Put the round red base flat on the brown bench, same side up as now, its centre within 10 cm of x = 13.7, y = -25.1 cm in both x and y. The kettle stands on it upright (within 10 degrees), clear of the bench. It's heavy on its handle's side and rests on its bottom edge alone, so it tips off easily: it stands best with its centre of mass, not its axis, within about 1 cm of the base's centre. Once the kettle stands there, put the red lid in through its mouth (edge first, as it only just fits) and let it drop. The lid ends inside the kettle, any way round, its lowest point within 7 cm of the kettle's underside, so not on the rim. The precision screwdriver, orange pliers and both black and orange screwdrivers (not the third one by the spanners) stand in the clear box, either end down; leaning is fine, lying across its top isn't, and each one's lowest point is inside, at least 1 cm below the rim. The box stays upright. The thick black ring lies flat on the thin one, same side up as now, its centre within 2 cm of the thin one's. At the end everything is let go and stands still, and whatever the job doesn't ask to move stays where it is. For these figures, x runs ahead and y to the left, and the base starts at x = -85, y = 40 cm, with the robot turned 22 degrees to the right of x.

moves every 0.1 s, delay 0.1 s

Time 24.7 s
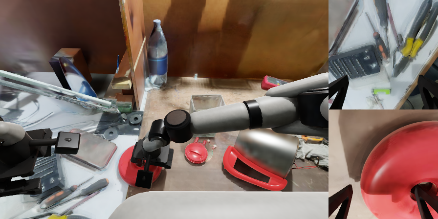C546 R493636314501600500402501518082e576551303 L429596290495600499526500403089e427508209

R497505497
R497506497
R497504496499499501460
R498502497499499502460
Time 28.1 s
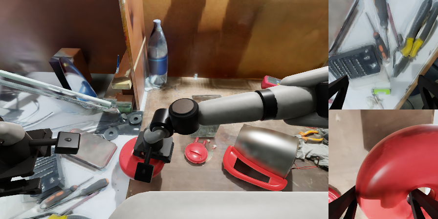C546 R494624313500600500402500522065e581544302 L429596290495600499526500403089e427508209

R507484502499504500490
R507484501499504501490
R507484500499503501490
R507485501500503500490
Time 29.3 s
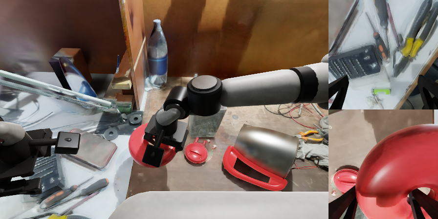C546 R504609316501600500406501534065e589532298 L429596290495600499526500403089e427508209

R508486501500503501490
R509487501499503501490
R509487502499503501490
R510487503500503500490e506484493
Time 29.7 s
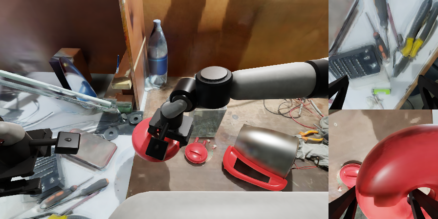C546 R507604318500600500408500539065e592529296 L429596290495600499526500403089e427508209

R510487501499503500490e505482492
R509486503
R509489502500502501490
R508488501500502502490
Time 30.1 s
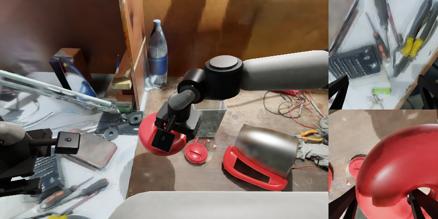C546 R512600319501600499410502543065e595524293 L429596290495600499526500403089e427508209

R507487502500503502490
R508488503
R509489503500502501490e505486491
R510489503500502501490e505485490
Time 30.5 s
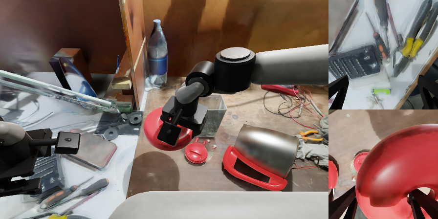C546 R515596321501600499411501546065e598521290 L429596290495600499526500403089e427508209

R510488505501503501490
R510491503499503501490
R510491503499503501490
R510489504
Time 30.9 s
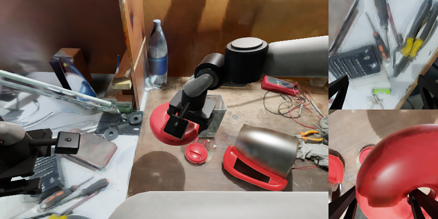C546 R520593322501600499413501550065e600517287 L429596290495600499526500403089e427508209

R510489504500502501490
R511490503500503501490e504488489
R512491503e503488489
R511491505500502501490
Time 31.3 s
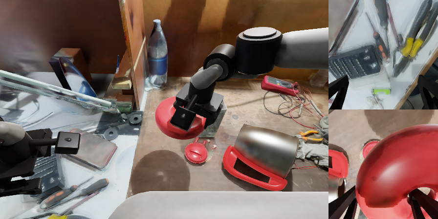C546 R524589324500600499415500553065e602514283 L429596290495600499526500403089e427508209

R512493506500504501490
R512493505500504501490
R511491506
R511491506500503501490
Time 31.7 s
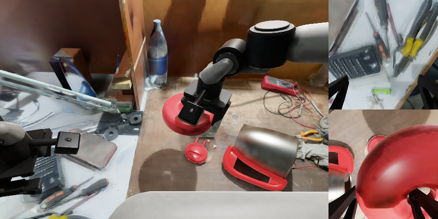C546 R529587326500600499417501556065e604511280 L429596290495600499526500403089e427508209

R512491506500503501490
R513493506500503501490
R513493506500503500490
R513494506500503500490
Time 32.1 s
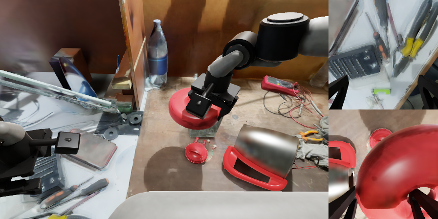C546 R533585329500600500420500560065e605510277 L429596290495600499526500403089e427508209

R513493506500503501490
R513494506499503501490
R513494506499503501490
R513494506500503500490e501494493
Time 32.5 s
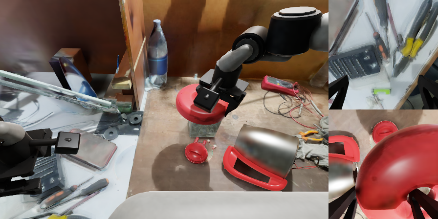C546 R538583331500600500422500563065e607509274 L429596290495600499526500403089e427508209

R513495505e501494493
R512495506500502501490
R512498505499503501490
R513498506499504501490
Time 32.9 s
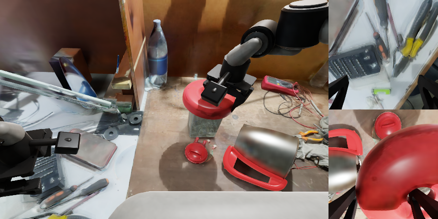C546 R543581334501600500425500566065e607507272 L429596290495600499526500403089e427508209

R513498506499503501490
R513497506500503501490
R513498506500503501490
R513499506499503501490
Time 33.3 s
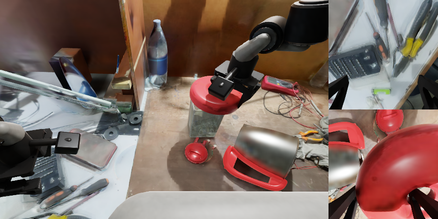C546 R549580337501600500428500569065e608507271 L429596290495600499526500403089e427508209

R512498506499503501490
R512499505499503501490
R512501505
R513501506499503501490
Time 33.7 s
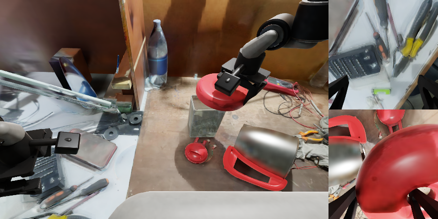C546 R554580340501600500430500572065e609507270 L429596290495600499526500403089e427508209

R513501507499503501490
R513501507500503501490
R513501506500503501490
R513502506499503501490
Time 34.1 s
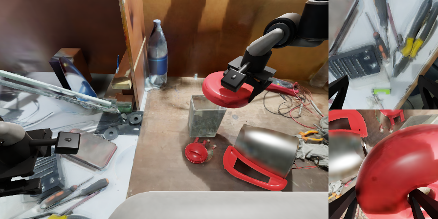C546 R559581343501600500434500575065e609508270 L429596290495600499526500403089e427508209

R512501508500503501490
R512502507
R511504506500502501490
R512504508500503501490
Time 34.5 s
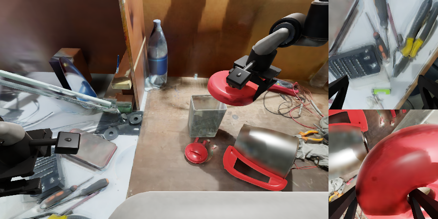C546 R564581346500600500436500577065e610508270 L429596290495600499526500403089e427508209

R512504508500503501490e498500502
R512504509500503501490e498499502
R510504509
R505502508501501502490
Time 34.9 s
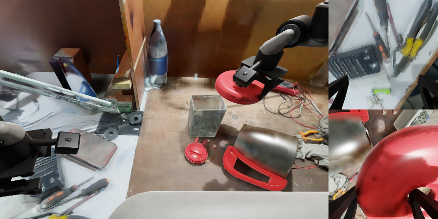C546 R571583349501600499441501581065e609509270 L429596290495600499526500403089e427508209

R506504507500502502490
R508506508500503501490
R508507508
R507507508501502501490
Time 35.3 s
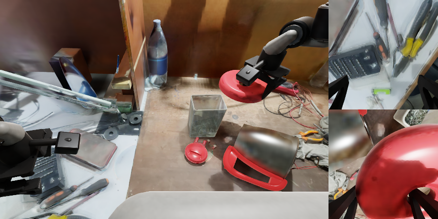C546 R574585352501600499444502583065e609510271 L429596290495600499526500403089e427508209

R508506510501502501490
R508506510501502501490
R508507510501502501490
R507507509501502502490
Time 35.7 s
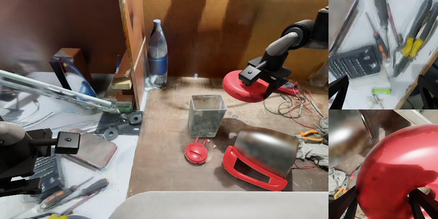C546 R579587355501600499448501585065e609512273 L429596290495600499526500403089e427508209

R507507509501502502490
R507507510
R506509510500501501490
R506510509
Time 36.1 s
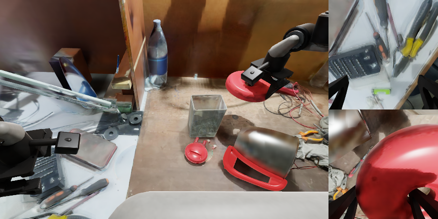C546 R583590358500600499451501587065e609514275 L429596290495600499526500403089e427508209

R505510508
R506510509501500501490
R506510510
R506510509501501501490
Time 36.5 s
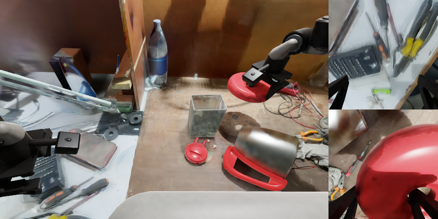C546 R586594361500600499452501588065e609516278 L429596290495600499526500403089e427508209

R505510509
R504510509
R504511509
R504512508
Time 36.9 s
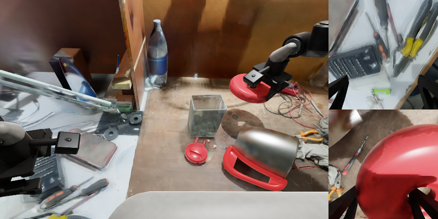C546 R590597364501600499453501588065e608519280 L429596290495600499526500403089e427508209

R504512508
R504512509
R504512509
R503512508
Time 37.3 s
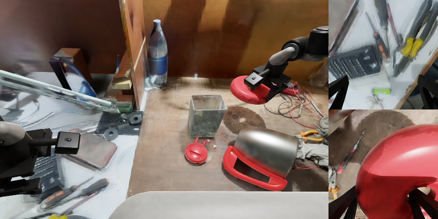C546 R593602367501600499453501588065e607523283 L429596290495600499526500403089e427508209

R503512508
R502512508
R502513508
R501514507
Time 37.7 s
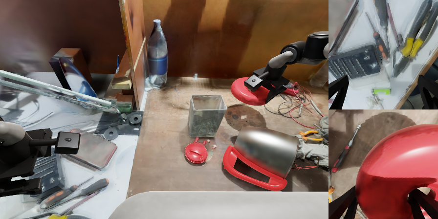C546 R595606370501600499453501588065e606526286 L429596290495600499526500403089e427508209

R501514507
R501514507
R501514508
R502514508
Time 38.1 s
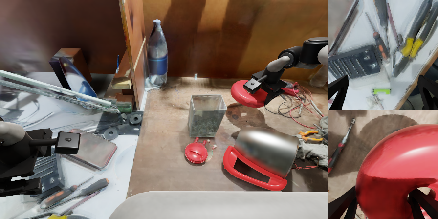C546 R597611372501600499453501588065e604530288 L429596290495600499526500403089e427508209

R501514507
R499515506
R499515505
R498516505
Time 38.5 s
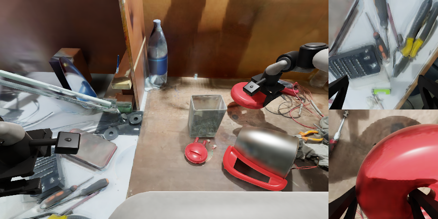C546 R599616375501600499453501588065e602534292 L429596290495600499526500403089e427508209

R499516506
R498516506
R498516505
R498516505
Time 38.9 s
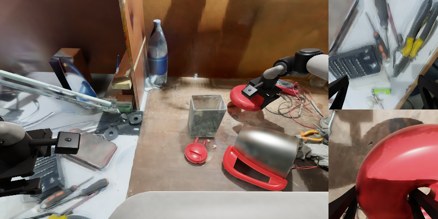C546 R600622377501600499453501588065e599538294 L429596290495600499526500403089e427508209

R498515505
R497510503
R495510502
R497510502
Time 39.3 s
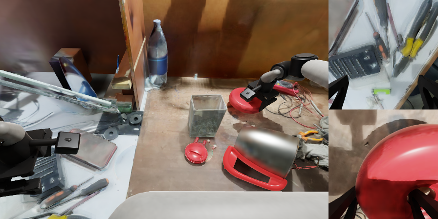C546 R601626378501600499453501588065e596542297 L429596290495600499526500403089e427508209

R498512501
R497512501
R496510502
R496509501
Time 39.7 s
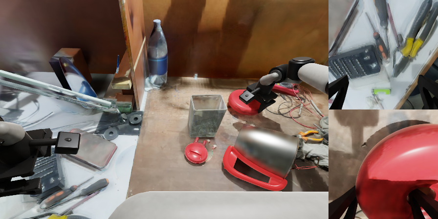C546 R601630379501600499453501588065e594544298 L429596290495600499526500403089e427508209

R496509501
R497509501
R497508501
R496506501
